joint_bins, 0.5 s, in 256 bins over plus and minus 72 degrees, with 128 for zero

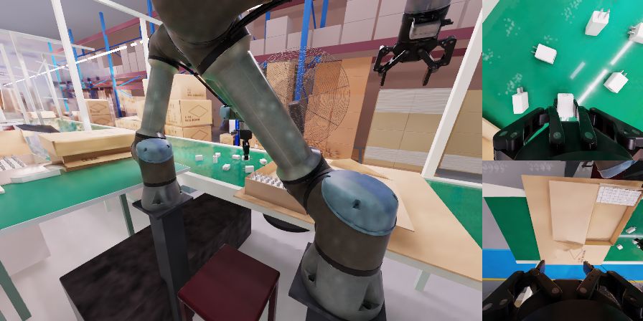R joints 44 -127 111 -95 -71 -42, 369 -370 422, 47 -1 -88, 0 100 -1, 87. L joints 71 -72 113 -131 -91 32, 536 257 53, -1 0 -100, 78 63 0, 34. Camera -347 -287 380, 79 52 -32, 55 -84 -1

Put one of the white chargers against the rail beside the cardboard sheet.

128 128 128 128 128 128 255 128 127 129 127 128 43 0
